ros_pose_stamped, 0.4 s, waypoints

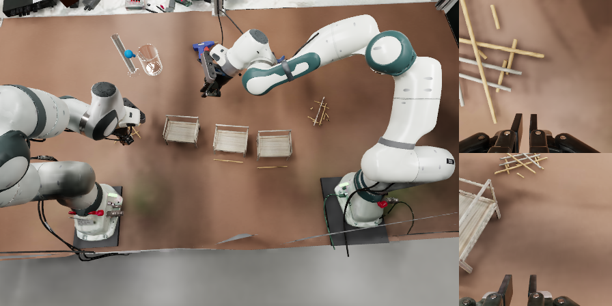R 418 86 126, -8 59 -80, 98 18 3, 20. L 239 433 60, -9 17 -98, -69 -72 -6, 11. Camera -224 12 1145, 34 -2 -94, -5 -100 0
right_pose: {position: {x: 0.4178, y: 0.0863, z: 0.1261}, orientation: {x: -0.606, y: -0.730, z: -0.212, w: 0.233}}
right_gripper: {position: 0.0203}
left_pose: {position: {x: 0.2393, y: 0.4334, z: 0.0601}, orientation: {x: -0.924, y: 0.369, z: 0.076, w: 0.061}}
left_gripper: {position: 0.0111}

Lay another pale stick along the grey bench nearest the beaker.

right_pose: {position: {x: 0.4748, y: 0.1164, z: 0.1261}, orientation: {x: -0.588, y: -0.733, z: -0.202, w: 0.275}}
right_gripper: {position: 0.0199}
left_pose: {position: {x: 0.2595, y: 0.4850, z: 0.0610}, orientation: {x: -0.943, y: 0.304, z: 0.126, w: 0.043}}
